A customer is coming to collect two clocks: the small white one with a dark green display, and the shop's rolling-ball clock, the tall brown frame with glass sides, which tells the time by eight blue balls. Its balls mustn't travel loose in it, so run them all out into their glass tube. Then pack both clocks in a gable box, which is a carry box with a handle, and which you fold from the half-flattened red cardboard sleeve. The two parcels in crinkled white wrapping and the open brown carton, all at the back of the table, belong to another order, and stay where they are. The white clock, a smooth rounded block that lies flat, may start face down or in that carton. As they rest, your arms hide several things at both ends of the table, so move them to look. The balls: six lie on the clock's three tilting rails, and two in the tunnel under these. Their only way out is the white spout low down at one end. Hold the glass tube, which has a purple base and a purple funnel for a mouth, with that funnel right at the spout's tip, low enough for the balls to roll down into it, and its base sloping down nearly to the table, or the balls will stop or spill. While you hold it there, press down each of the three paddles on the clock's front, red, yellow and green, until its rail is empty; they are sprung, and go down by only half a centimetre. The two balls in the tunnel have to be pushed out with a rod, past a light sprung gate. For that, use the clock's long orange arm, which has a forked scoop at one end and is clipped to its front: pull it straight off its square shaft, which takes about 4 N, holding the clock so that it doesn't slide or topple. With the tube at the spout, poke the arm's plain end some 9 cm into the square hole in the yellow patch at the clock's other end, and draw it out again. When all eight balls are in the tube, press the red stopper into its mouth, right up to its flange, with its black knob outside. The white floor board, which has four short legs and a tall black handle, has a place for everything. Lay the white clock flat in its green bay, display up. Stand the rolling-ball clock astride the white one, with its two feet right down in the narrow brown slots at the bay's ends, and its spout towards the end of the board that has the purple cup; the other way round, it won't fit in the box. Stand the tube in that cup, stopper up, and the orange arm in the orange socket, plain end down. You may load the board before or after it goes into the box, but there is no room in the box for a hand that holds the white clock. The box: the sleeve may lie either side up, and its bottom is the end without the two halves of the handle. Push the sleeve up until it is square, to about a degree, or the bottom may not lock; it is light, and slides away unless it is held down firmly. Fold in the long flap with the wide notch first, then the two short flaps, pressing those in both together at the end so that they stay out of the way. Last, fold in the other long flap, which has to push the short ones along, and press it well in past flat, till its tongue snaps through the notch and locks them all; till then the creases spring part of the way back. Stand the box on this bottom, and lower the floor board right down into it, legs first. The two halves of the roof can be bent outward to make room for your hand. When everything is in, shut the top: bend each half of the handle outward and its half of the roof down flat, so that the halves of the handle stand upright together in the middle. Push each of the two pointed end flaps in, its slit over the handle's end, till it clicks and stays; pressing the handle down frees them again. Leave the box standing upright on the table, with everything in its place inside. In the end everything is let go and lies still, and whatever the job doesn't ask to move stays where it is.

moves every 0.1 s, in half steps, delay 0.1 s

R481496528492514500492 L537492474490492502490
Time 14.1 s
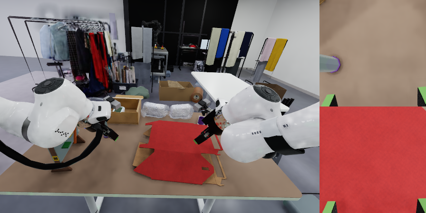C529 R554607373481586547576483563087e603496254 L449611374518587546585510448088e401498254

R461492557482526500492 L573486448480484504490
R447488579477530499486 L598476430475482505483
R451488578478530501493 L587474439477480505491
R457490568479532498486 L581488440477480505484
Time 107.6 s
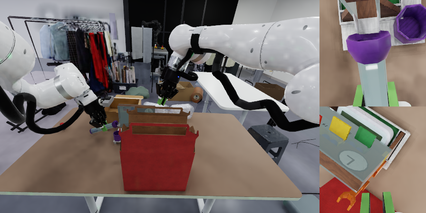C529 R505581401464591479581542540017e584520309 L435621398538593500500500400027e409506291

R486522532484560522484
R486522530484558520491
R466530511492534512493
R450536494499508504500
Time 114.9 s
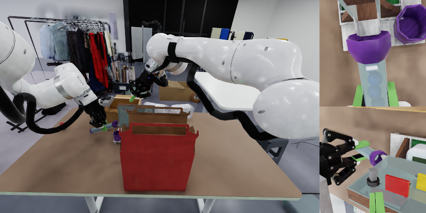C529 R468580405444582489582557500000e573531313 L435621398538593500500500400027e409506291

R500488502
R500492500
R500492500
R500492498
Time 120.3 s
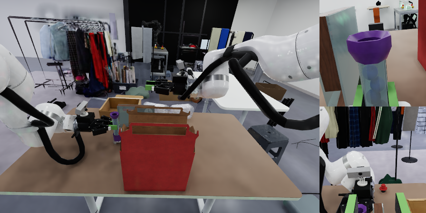C529 R487555396400500500500501600045e598507296 L455606386600500500500499400027e402517308

L501502504502498500514
L502500502500498500514
L502502502500498500506
hold
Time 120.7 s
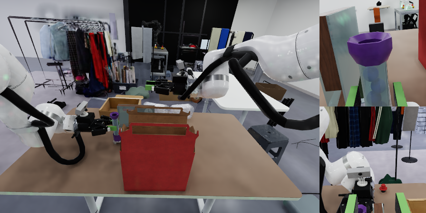C529 R487555396400500500500501600045e598507296 L455606386600500501501499400041e402517308

hold
hold
hold
hold
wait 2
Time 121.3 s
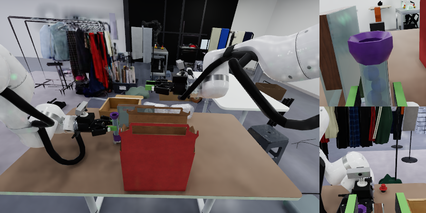C529 R487555396400500500500501600045e598507296 L455606386600500501501499400041e402517308

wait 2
L465500499
L431498500
L413492502495500517500
L422488508491498535500
L442476514487494554500
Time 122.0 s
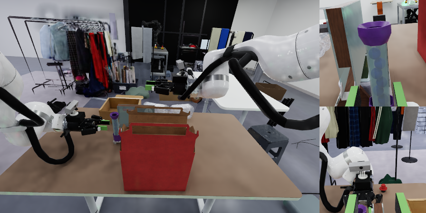C529 R487555396400500500500501600045e598507296 L442606387600508503503498400041e399516306

L444472514484492559500
L435478514483492563500
L436480516483492563500
L436482518485492563500
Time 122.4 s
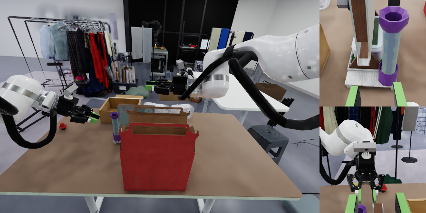C529 R487555396400500500500501600045e598507296 L429600391587549506512490401041e399505289

L434482516484490561500
L428490517483490563500
L425494522483492563500
L424506526483492563500
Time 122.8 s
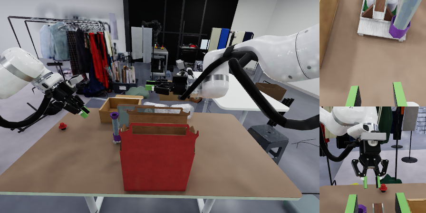C529 R487555396400500500500501600045e598507296 L415597395557582504524488404041e399502282

L419516531483490563500
L414528537483490563505
L412530539483490563505
L408536540483490563506
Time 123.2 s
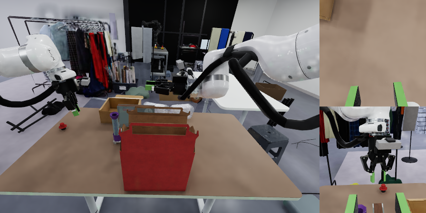C529 R487555396400500500500501600045e598507296 L398601401516599496536490407044e403505289

L406536540483490563500
L416532536484490559505
L423526535486492552500
L450514523491494535500
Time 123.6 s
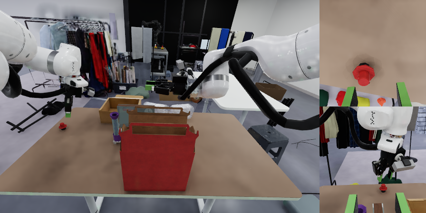C529 R487555396400500500500501600045e598507296 L381608409475596484545497411049e410513303

L468506513494496520500
L484498503498498509500e494506509
L492496500e490500502
hold
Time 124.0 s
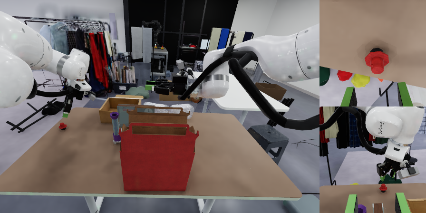C529 R487555396400500500500501600045e598507296 L376610411463591481547500412050e413518308

L495500497
L496500499
L496500499
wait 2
L484530493500498500495
L472560485500496500495
L468572486500498500493
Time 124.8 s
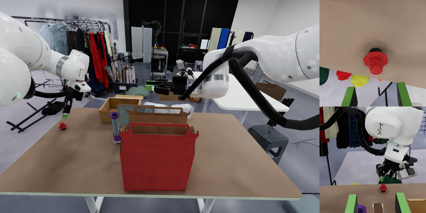C529 R487555396400500500500501600045e598507296 L374613410463591480548500412047e412518308

L478556490
L489534494500500500494
L486532493
L489522498500500500460
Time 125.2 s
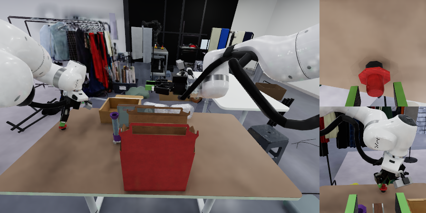C529 R487555396400500500500501600045e598507296 L370624407463591480548500412040e411519310

L496508501502500500462
L503496504502500500465
L502498502500500500475
L500502500500500500480
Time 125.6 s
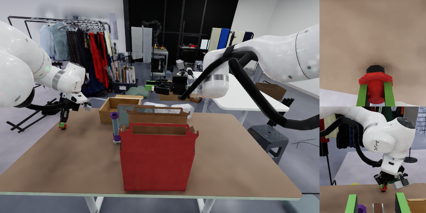C529 R487555396400500500500501600045e598507296 L369625407463591480548500412021e411519310

L500502500500500500480
L498500500500500500480
hold
L500472500
L502444500500500498490
L524422497504502481490
L546424494509504463490
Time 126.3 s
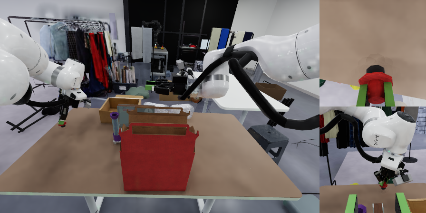C529 R487555396400500500500501600045e598507296 L370619407465592481548500412021e410517307

L563432491514506448490
L569434488514508442490
L578434490514508440490
L576434490514508440490
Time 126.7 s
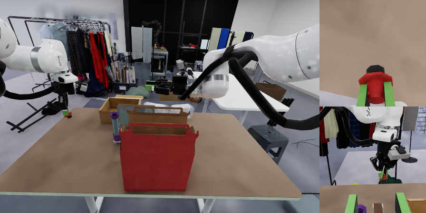C529 R487555396400500500500501600045e598507296 L383603406500600491542492410021e404509297

L578434492514508440490
L578434492516508439490
L580438491516508439490
L582440491516508439490
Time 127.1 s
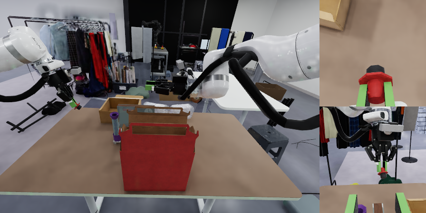C529 R487555396400500500500501600045e598507296 L400589404542591500532486406021e399505289

L584446491516510439490
L582446491516508439490
L584452491516508439490
L586454490516508439490
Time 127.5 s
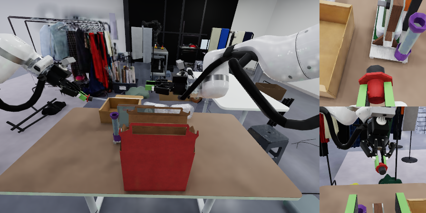C529 R487555396400500500500501600045e598508296 L417577402577564505519485403021e397504287

R475500499 L588458490516508439490
R449500501 L586460492516506441490
R431500500 L586462490516506439490
R435500503 L588460490516508439490
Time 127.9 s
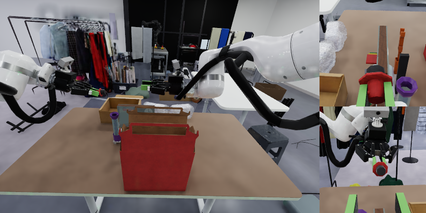C529 R481555396400500500500501600045e596509298 L435568399597525505508490401021e396505289

R450498504 L578466492515508446490
R454498504 L569470496512506452490
R467498501 L542476497508502468490
R482498502 L522484499504500481490
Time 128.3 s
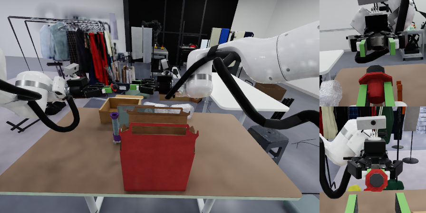C529 R470555396400500500500501600045e593512301 L451562397599488501500498400021e398509296

R496498503 L504492501503500493490
L500494500
hold
hold
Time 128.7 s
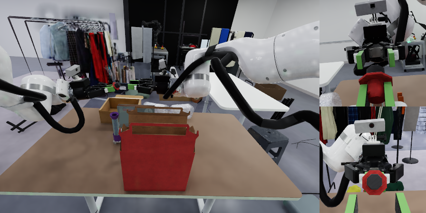C529 R468555396400500500500501600045e592512302 L453560397598483500500499400021e399509297

hold
hold
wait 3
R475500499500500502500
R449500499498502502500
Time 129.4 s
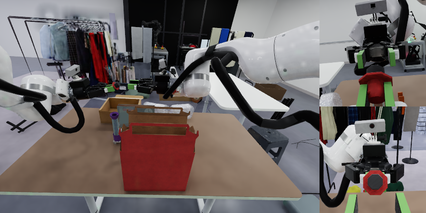C529 R468555396400500500500501600045e592513302 L453560397598483500500499400021e398509297

R439502501500502502493
R449502502500502502493
R466496505500500502490
R470500504500500500495
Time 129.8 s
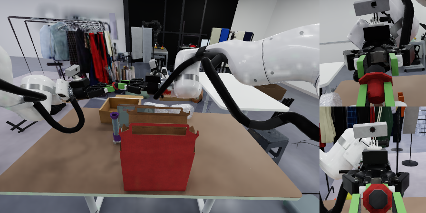C529 R458555396400498501501501600038e588516305 L453560397598483500500499400021e398509297

R480500500502500500461
R494500499500500500466
R502498502500500500466
R502500500500500500476
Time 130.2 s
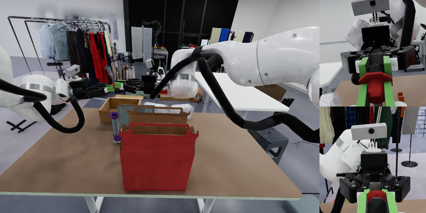C529 R454555396400498501501501600023e587517306 L453560397598482500500499400021e398509297

R500500500500500500478
R500500500500500500478
R500500500500500500478 L500500500500500500520
L500500500500500500520
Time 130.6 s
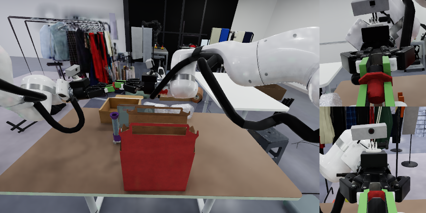C529 R454555396400498501501501600022e587517307 L453560397598482500500499400021e398509297

L500500500500500500520
L500500500500500500511
L473506499
L445512499
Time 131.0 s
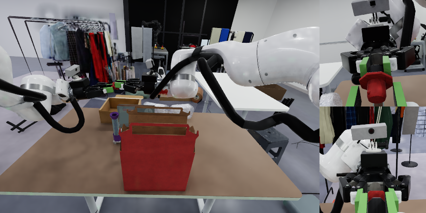C529 R454555396400498501501501600022e587517306 L452560397598482500500499400041e398510298

R503510493500500480490 L428514497501500504500
R505520485500500459490 L437514493500502510500
R506520478501500449490 L457512489501502522500
R503520477500498451490 L460514484500500531500
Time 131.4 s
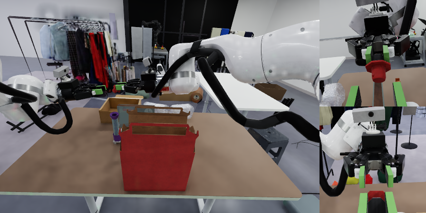C529 R455558395401516501502501600022e586515303 L440564396599487500500500400041e395510298

R509534486498498451490 L459512482500498537500
R510532488500498451490 L463514479500500537500
R507522484500500453490 L465518481500500537500
R506524482500500451490 L464518483500500537500
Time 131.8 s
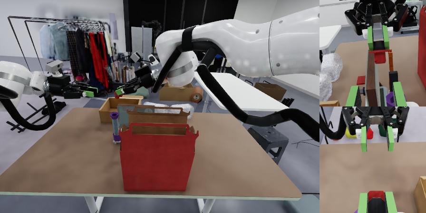C529 R457563391412548500500500600022e582512297 L431566393599512500500500400041e394506291

R505532487500500453490 L466514485499500533500
R503536487499500455490 L470512484498500529500
R498540488500500463490 L481512490500500520500
R498540492501500467490 L491506494501500512500
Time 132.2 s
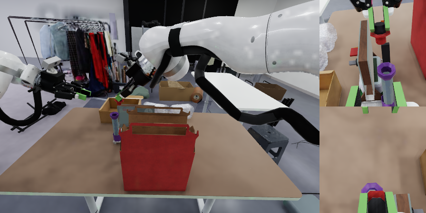C529 R457570387432573500500500600022e578512296 L424569390594534500500500400041e394504285

R499526496500500480490
R500514498499500488490
R502504502
hold
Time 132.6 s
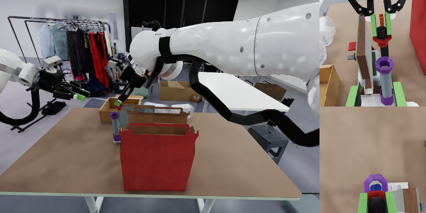C529 R457575386442581500500500600022e574515297 L423570389593537500500500400041e394503284

hold
hold
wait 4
R484506499
R467512501499498496490
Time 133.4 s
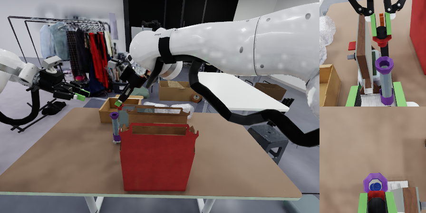C529 R457575386442582500500500600022e574515297 L423570389593537500500500400041e394503283

R459518500
R466518503501498496490
R486518503
R496520501
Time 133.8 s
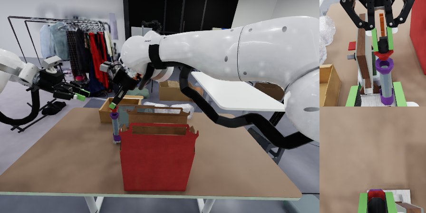C529 R450579386444583499498500600022e570520300 L423570389593537500500500400041e394503283

R502522502
R500522502
R498520500
R498520500
